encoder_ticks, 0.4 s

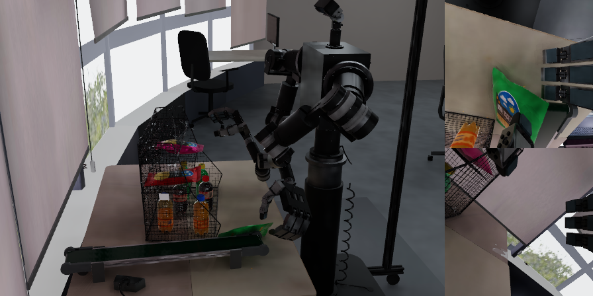R joints 95 -73 -123 -49 85 -125 -9, 347 -458 256, 93 4 -36, -5 100 -2, 114, tips -112 -40 144, -161 -173 131, -136 -195 131, -109 -214 123. L joints -127 -110 13 35 -55 -135 -33, 214 222 99, 58 -26 -77, -52 60 -60, 48, tips -112 63 133, -113 118 134, -89 137 133, -65 156 125. Camera 551 1839 1002, -10 -93 -34, -99 10 0
3130,1219,644,1490,3018,624,1950,114,-112,-40,144,-161,-173,131,-136,-195,131,-109,-214,123,604,791,2197,2448,1427,517,1674,48,-112,63,133,-113,118,134,-89,137,133,-65,156,125

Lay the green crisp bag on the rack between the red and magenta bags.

3130,1219,644,1490,3018,624,1950,114,-112,-40,144,-161,-173,131,-136,-195,131,-109,-214,123,673,744,2044,2283,1762,560,1848,31,-112,66,131,-102,104,129,-78,123,128,-55,142,121
